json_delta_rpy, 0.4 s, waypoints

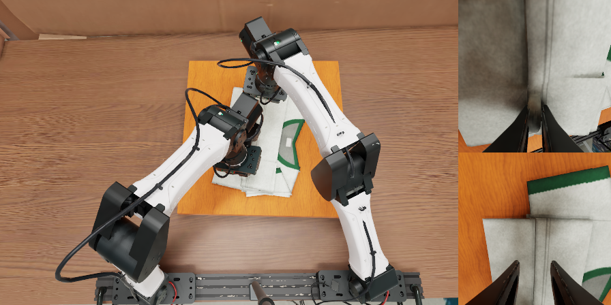R 460 -30 143, 18 7 -98, -20 -97 -11, 33. L 270 20 107, -9 -23 -97, -26 -93 24, 11. Camera 45 32 888, 33 3 -94, -2 -100 -4

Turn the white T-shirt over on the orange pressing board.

{"right": {"position": {"x": -1.6, "y": -1.5, "z": -41.2}, "rotation": {"roll": -1.5, "pitch": 3.1, "yaw": -0.5}}, "left": {"position": {"x": 0.6, "y": -0.4, "z": 0.8}, "rotation": {"roll": -0.1, "pitch": -0.1, "yaw": 0.0}, "grip": 0.00}}
